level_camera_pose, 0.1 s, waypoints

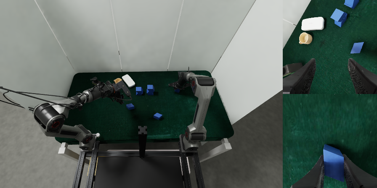R 291 913 669, -1 97 26, 100 1 0, 30. L -142 748 513, 19 82 54, 58 35 -74, 59. Camera 941, 0 83 56, 100 0 0
R573728417499597526600501500030 L464687378519582554558535426059

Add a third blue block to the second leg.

R573728417499597526600501501022 L458693374520587545582510444060
